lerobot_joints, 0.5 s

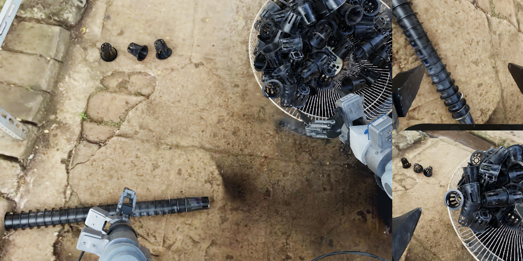R joints -105 44 56 126 46 -34 -7, 419 -331 393, 79 21 -58, 27 -96 2, 101. L joints 94 -84 -18 -125 -69 16 -60, 321 172 211, 53 4 -85, 72 -55 42, 90. Camera 153 17 1390, 25 -6 -97, -24 -97 0
{"right_j1.pos": -105.0, "right_j2.pos": 44.1, "right_j3.pos": 55.7, "right_j4.pos": 126.5, "right_j5.pos": 46.3, "right_j6.pos": -34.1, "right_j7.pos": -6.7, "right_grip.pos": 100, "left_j1.pos": 93.9, "left_j2.pos": -84.5, "left_j3.pos": -18.4, "left_j4.pos": -124.8, "left_j5.pos": -69.4, "left_j6.pos": 15.6, "left_j7.pos": -60.2, "left_grip.pos": 89}

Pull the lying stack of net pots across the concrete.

{"right_j1.pos": -105.0, "right_j2.pos": 44.1, "right_j3.pos": 55.7, "right_j4.pos": 126.5, "right_j5.pos": 46.3, "right_j6.pos": -34.1, "right_j7.pos": -6.7, "right_grip.pos": 100, "left_j1.pos": 81.2, "left_j2.pos": -91.1, "left_j3.pos": -10.7, "left_j4.pos": -107.8, "left_j5.pos": -76.0, "left_j6.pos": -8.1, "left_j7.pos": -76.8, "left_grip.pos": 82}
